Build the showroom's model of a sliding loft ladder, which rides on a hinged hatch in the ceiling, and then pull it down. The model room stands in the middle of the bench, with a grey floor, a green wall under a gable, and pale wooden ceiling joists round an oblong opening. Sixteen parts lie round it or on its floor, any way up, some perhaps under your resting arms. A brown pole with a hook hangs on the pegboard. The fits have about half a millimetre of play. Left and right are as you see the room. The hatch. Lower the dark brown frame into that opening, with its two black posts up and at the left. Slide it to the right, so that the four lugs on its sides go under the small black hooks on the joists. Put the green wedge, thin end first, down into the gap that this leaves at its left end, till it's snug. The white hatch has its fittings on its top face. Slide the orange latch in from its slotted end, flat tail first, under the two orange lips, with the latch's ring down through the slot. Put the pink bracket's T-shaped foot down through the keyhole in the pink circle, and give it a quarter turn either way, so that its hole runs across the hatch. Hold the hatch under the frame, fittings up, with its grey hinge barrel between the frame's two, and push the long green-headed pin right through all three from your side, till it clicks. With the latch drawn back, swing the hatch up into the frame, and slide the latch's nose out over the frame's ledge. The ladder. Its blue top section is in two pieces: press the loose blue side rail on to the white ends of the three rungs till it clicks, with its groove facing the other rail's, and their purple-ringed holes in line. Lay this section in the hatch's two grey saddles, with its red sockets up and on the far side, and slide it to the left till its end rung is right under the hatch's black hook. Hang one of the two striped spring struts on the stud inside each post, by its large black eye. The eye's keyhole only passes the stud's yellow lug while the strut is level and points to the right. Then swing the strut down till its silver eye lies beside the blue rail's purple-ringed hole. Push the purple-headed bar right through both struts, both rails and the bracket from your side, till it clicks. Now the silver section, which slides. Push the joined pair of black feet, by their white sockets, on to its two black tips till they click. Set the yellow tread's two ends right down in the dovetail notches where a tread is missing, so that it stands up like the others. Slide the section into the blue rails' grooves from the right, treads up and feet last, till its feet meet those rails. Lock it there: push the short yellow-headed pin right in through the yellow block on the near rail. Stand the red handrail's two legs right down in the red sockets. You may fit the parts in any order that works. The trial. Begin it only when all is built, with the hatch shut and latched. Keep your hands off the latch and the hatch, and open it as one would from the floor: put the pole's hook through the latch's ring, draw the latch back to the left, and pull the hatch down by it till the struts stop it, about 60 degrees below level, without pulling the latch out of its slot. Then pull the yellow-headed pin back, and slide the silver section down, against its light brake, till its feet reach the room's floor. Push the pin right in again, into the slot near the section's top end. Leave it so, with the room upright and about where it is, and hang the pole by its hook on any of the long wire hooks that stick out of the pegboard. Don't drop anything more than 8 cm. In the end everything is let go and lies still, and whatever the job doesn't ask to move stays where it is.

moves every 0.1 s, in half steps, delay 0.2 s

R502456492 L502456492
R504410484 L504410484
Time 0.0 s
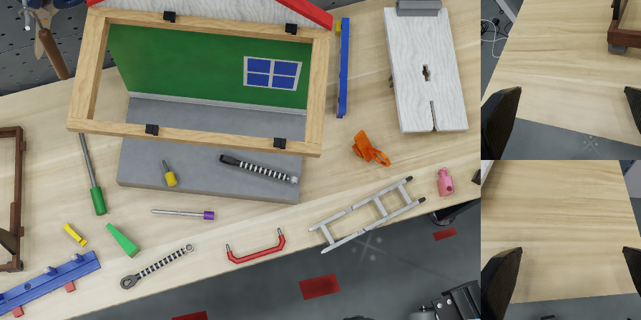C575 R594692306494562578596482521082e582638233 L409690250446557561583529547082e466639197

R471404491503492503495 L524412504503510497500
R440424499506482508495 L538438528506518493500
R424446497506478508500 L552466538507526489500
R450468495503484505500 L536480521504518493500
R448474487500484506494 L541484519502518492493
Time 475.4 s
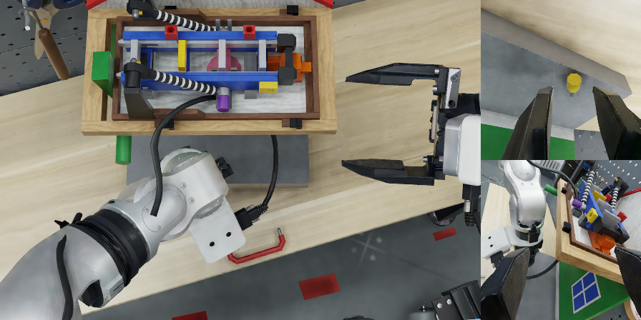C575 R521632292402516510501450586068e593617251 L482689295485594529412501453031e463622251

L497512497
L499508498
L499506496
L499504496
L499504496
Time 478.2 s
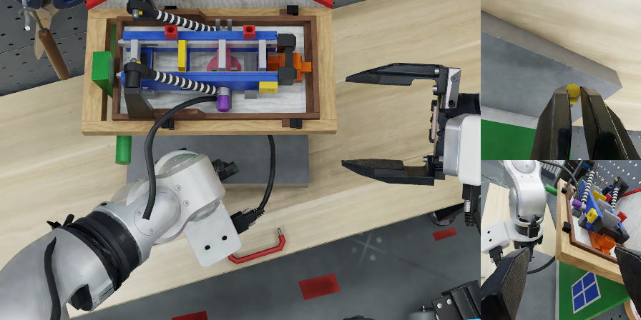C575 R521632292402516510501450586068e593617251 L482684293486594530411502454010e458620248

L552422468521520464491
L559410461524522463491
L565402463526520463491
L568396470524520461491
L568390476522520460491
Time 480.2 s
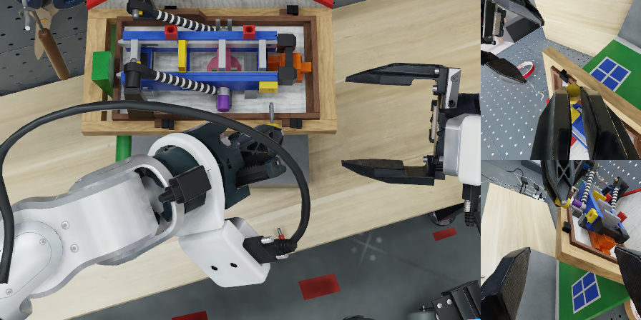C575 R521632292402516510501450586068e593617251 L507630289561563549428570500010e444602237

L501494502
L501496502
L501496502
hold
hold
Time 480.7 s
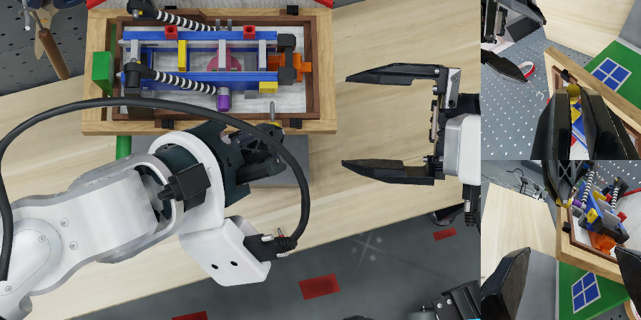C575 R521632292402516510501450586068e593617251 L508630289561562548429570499010e444602237

hold
hold
L499502506502500500491
L497502512504502501491
L498502510
L499502504
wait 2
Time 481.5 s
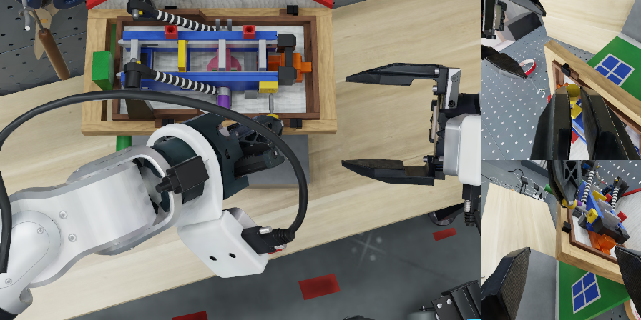C575 R521632292402516510501450586068e593617251 L507630291562562549429570501010e444603238

hold
hold
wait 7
L500500506
L499500510
L498500514
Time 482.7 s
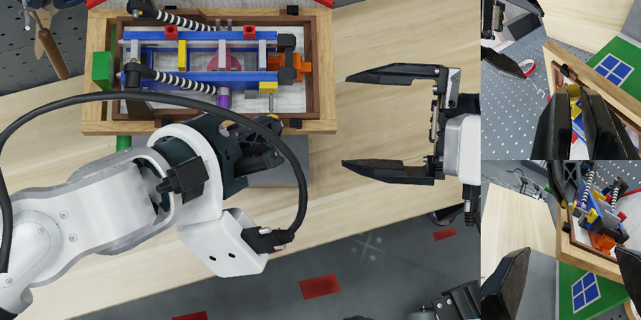C575 R521632292402516510501450586068e593617251 L508630291562562549429570502010e445603238

L496500516
L498500510
L499500506
hold
hold
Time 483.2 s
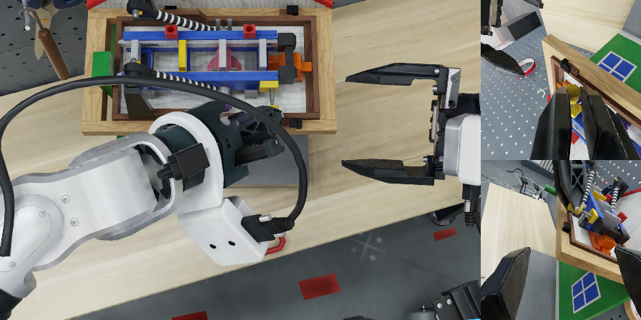C575 R521632292402516510501450586068e593617251 L507630293562562549429570502010e445603239

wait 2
L498498508
L497498514500498498491
L496498517
L496498517
L497498512
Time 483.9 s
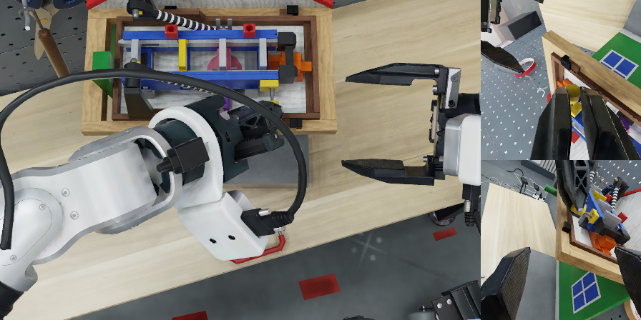C575 R521632292402516510501450586068e593617251 L507630295562561549429571501010e446603240

L497500512
L498498516
L498500514
L498500508
L497498505
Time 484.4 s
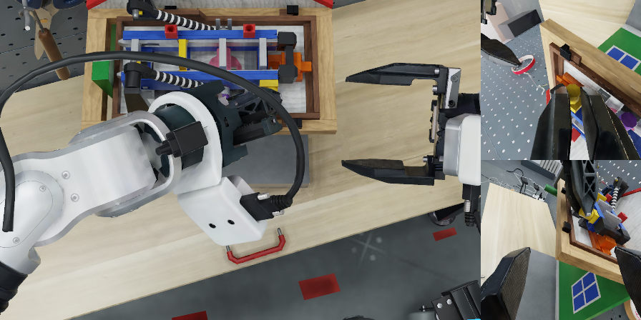C575 R521632292402516510501450586068e593617251 L507630297562561549429571502010e447603242

L500498502
L502500500500500500491
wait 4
L500500500500500500514
L500500500500500500514
L500500500500500500510
hold
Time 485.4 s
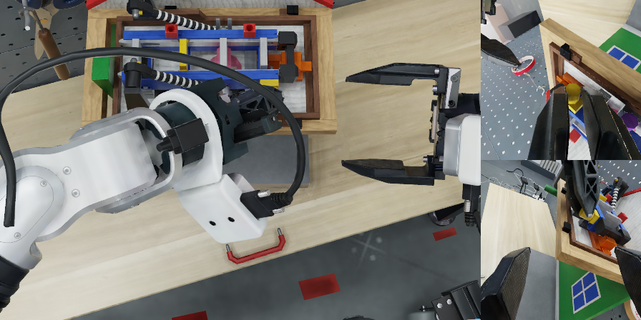C575 R521632292402516510501450586068e593617251 L507630298562561549429571501021e447603242

hold
hold
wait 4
R509506506489512503500 L486486488
R517512513480524507500 L472474479
R525516517473532510495 L469462469
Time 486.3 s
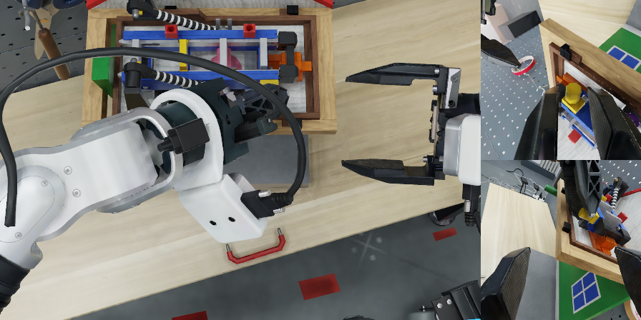C575 R522633292402516512502451587068e594616250 L506630297562562549429570501022e446602241

R524514519473534510495 L473460466
R526520519473536508492 L486494459489492495500
R529524518474536506494 L495528453477480494500
R531530514473536501491 L506548454469472490500
R534532511473534499494 L504550462468470490500
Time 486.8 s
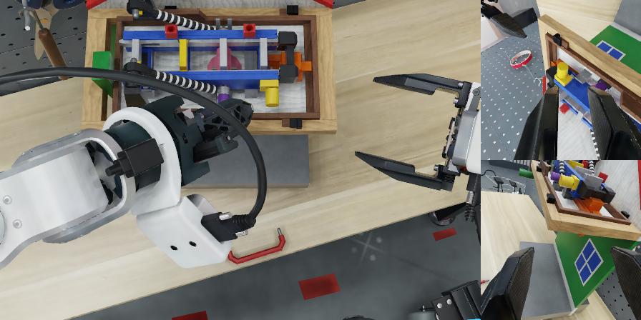C575 R528638295407516534529471591060e597615245 L500627290559564549430571493022e443599234

R536538505474534497492 L502552469468468490500
R538542504472536497494 L500554475468468490500
R540546498473534493493 L501558480469468492500
R541548492473534493495 L500560484467466492500
R545550487472534489500 L502564484468466494500
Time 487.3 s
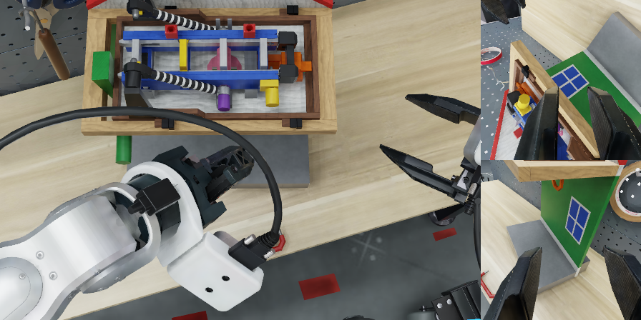C575 R536646296419526552550488585048e599612241 L500636284553570548439571464022e442602231

R546552483472532487500 L502568484468466496500
R548552475473530485500 L504574483467466500500
R547554469473530485500 L503576482468466502500
R549554461471530482500 L503578482468466504500
R550554457472528480500 L505578481470466505500
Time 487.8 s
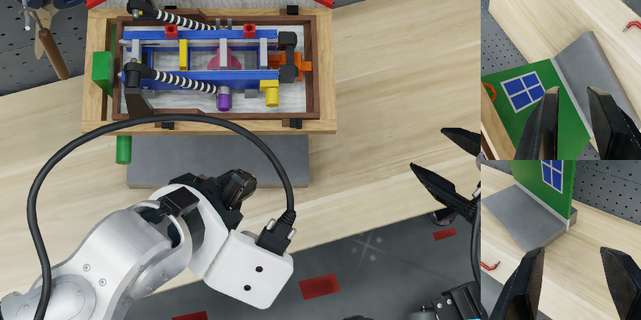C575 R547658293437546563570498571045e600608237 L502650282545579543456561434022e444609234

R533536469481516487500 L502552486480478505500
R513516483491506494500 L499552489480476505500
R502506492 L503558488477474502500
R500506492 L509568488473468501500
R500506492 L505568489471464501500
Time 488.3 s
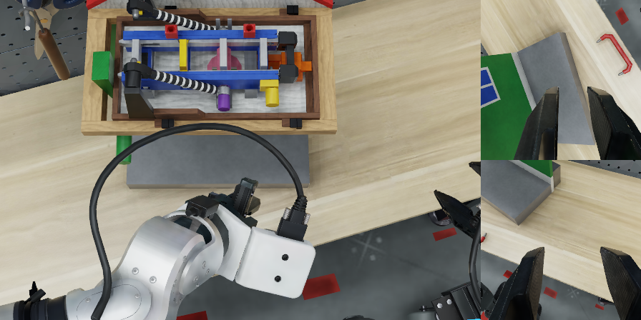C575 R554665287452560564580500560045e601605235 L504664278535587534473544415022e450619239

R500506492 L507564489471464499500
R500506494 L506562491471462499500
R500504494 L507556496474462497500
R501502496 L507554496474462497500
L501534496484476500500
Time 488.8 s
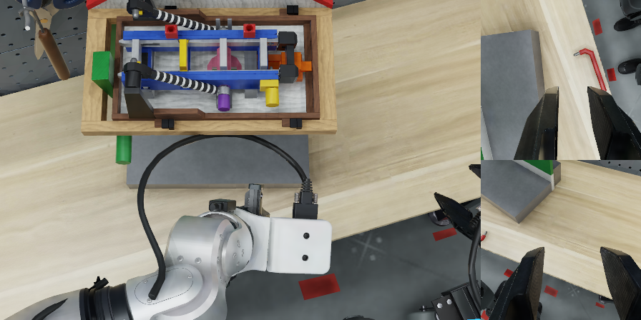C575 R554666287452561563580500560045e601605235 L506678277528593523498524403022e458628242

L501530494485480500500
L507528489484482498500
L511532488484480496500
L508520492490486498500
L506516491492490498500
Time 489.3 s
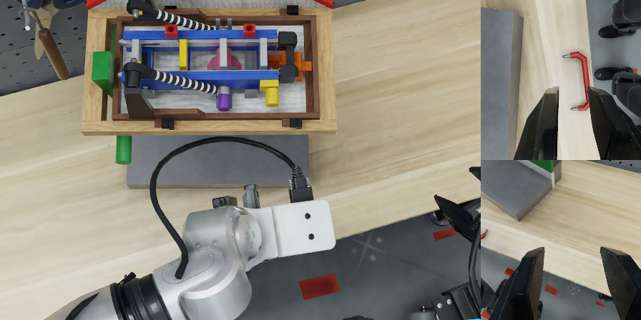C575 R555666286452561563580500560045e601605235 L507686276525596515517511402022e464633242

L509514490492492498500
L511516488490490498500
L511516488490490498500
L509516488490490499500
L509516488490492499500
